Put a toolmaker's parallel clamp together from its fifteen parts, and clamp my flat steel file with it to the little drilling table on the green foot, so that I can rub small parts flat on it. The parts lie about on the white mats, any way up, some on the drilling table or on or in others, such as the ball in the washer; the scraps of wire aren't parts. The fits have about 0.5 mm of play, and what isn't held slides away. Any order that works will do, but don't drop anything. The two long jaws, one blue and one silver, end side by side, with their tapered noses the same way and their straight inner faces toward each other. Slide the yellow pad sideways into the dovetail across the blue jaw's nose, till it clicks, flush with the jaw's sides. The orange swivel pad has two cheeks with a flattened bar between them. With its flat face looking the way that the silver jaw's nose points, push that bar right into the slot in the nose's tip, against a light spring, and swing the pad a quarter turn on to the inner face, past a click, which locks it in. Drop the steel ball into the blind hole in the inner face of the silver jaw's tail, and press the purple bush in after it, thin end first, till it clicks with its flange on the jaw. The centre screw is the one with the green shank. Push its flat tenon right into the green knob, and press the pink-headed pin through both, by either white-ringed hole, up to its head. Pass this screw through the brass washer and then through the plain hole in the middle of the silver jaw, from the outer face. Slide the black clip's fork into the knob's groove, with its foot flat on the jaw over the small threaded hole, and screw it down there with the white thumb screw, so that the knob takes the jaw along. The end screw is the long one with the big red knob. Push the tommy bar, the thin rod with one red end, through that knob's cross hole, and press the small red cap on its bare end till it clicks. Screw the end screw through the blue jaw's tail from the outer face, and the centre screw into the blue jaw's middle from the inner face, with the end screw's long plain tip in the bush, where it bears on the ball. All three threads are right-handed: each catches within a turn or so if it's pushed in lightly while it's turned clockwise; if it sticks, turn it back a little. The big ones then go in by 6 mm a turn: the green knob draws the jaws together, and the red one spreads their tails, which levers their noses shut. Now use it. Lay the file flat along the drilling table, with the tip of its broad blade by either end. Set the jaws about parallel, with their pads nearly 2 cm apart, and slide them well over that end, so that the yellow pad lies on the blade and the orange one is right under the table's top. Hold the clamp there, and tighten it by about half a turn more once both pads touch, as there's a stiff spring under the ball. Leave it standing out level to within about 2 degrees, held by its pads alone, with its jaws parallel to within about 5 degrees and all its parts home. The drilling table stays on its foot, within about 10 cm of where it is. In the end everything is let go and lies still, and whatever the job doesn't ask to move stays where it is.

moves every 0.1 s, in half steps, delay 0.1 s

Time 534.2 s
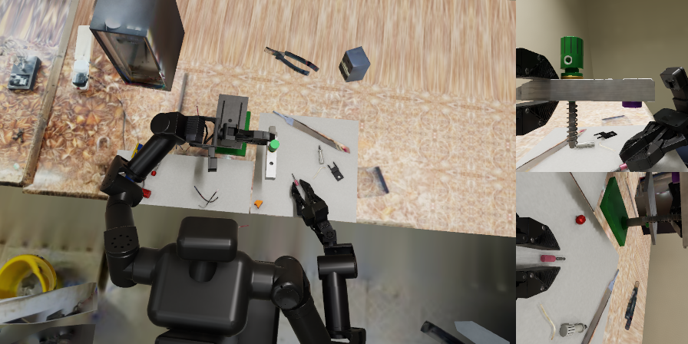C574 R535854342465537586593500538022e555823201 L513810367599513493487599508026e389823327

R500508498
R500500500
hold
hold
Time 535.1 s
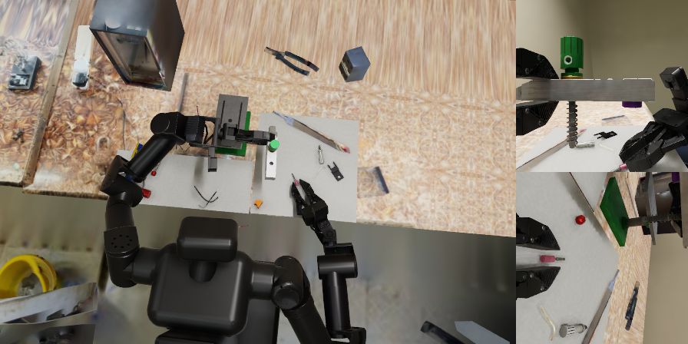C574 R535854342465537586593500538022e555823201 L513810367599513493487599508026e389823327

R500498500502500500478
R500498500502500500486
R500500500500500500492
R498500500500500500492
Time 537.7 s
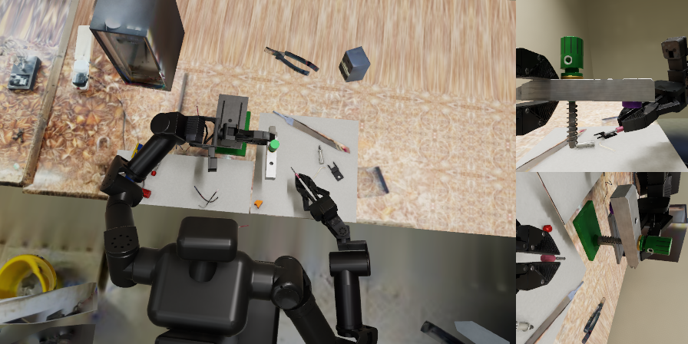C574 R534832342450527582583489554009e561820203 L513810367599513493487599508026e389823327

R502474502513484495492
R502472502513484495492
R501480504509488496492
R501478504511488496492
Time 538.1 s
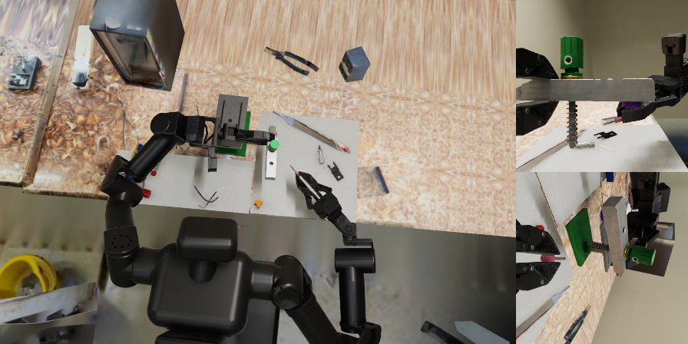C574 R534827342442521579577482562009e564820206 L513810367599513493487599508026e389823327

R502472502513484497492
R501472504513482497492
R501478504511488496492
R499478504511488496492
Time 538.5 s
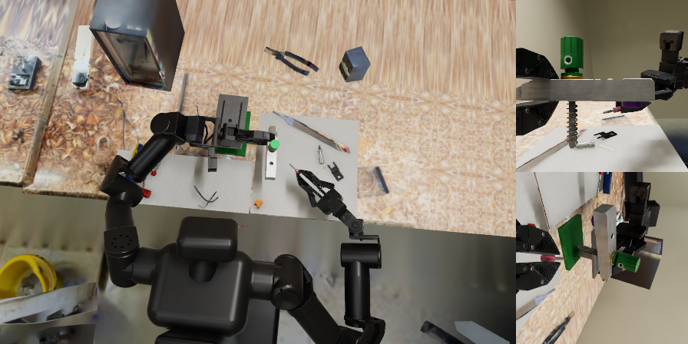C574 R534822343434516573569475568009e567821210 L513810367599513493487599508026e389823327

R498476502511484496492
R501472504513482497492
R501478504511488498492
R501478504511488496492 L500500492495504503490
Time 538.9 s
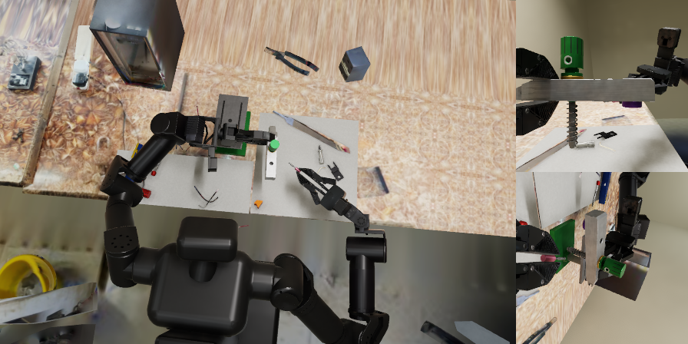C574 R533817343427512567561467572009e570822215 L513810367599513493487599508026e389823327

R498474502511484496492 L499502485489506504490
R499472504513484497492 L500502484487508505490
R499478504511486496492 L501502488489506504490
R501480504509488496492 L501500488491506504490
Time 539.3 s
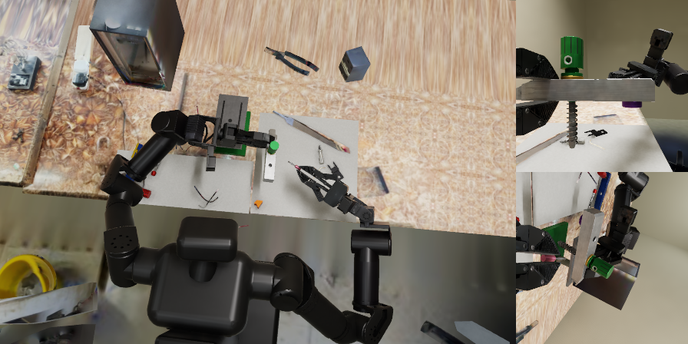C574 R533812343420509560552460575009e574822221 L512810365598515489485599501026e389822328

R500480502509488496492 L501500486491508504490
R500480502509488498491 L503500488491506504490
R500482502509490498492 L503500488493506505490
R502484502509490498492 L502500490493506503490
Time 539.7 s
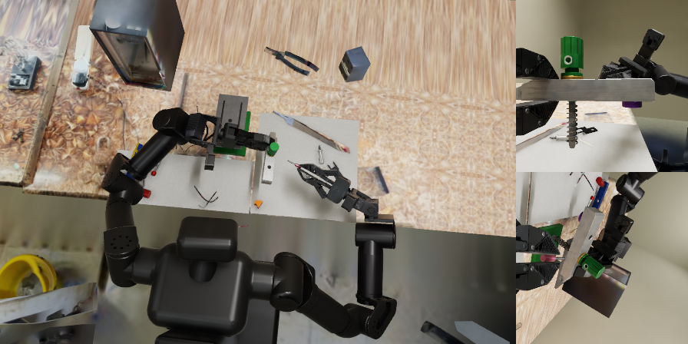C574 R533808343416507554545454577009e576822226 L512811363597517483482598494026e390821329

R500488502506492499492 L502498492496504501490
R497492505 L502500492496502501490
R493494503502496498492 L502498492495504503490
R491494502 L500500492495504503490
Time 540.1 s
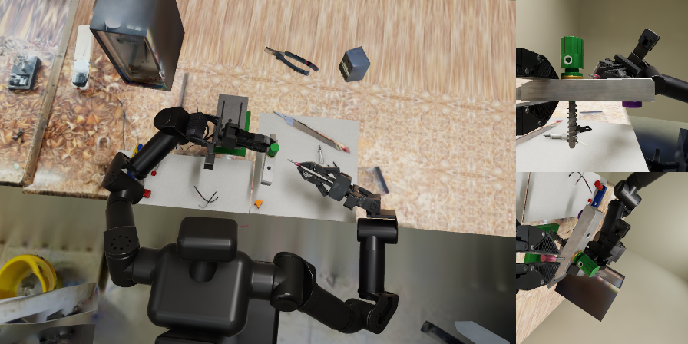C574 R532806344414506550541451577009e578822230 L512811361596518480480598491026e390821329

R491494502502496498492 L501498494
R491494502 L501500494498502502490
R493496503 L499500494
R493496503502498500491 L501500496498502502490
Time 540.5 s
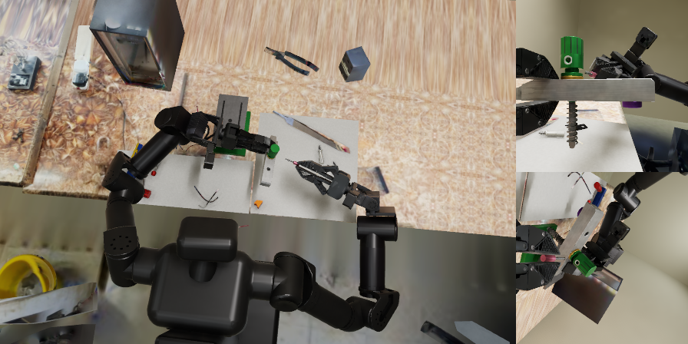C574 R531804344413506549539450577009e579821231 L512811360596519478479597489026e391820330

R491494502502496498492 L501498496496504501490
R493494503 L501500496
R495496503502498500492e500506510 L501498494498502502490
R493496503502496500492e497508512 L500498492498502502490
